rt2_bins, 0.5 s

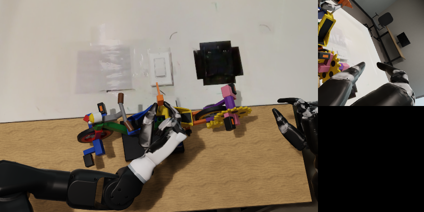R 408 -270 326, 72 68 -16, 49 -34 80, 18, tips 14 90 168, 13 127 188, 6 91 124, -8 97 116, -31 110 118. L 462 -26 271, 98 4 20, 4 -100 0, 13, tips -11 101 161, -12 141 168, -3 110 116, 11 112 111, 35 114 109. Camera 139 15 1118, 35 -4 -94, -12 -99 0

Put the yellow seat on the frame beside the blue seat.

0 128 128 128 128 128 128 193 128 128 128 128 128 128 128 128 128 128 128 128 128 128 128 128 128 117 128 128 128 255 128 128 128 128 128 128 128 128 128 128 128 128 128 128 128
